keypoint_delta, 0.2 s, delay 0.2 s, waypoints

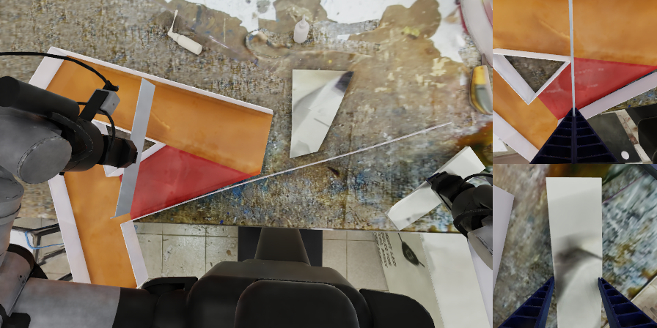R 392 722 -62, 14 97 21, 62 8 -78, 60. L -329 579 23, 1 100 0, 98 -1 -21, 2. Camera 782, -11 99 0, 99 11 0

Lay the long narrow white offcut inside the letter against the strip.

R515481519497500477452500548 L500500500496500500505500499
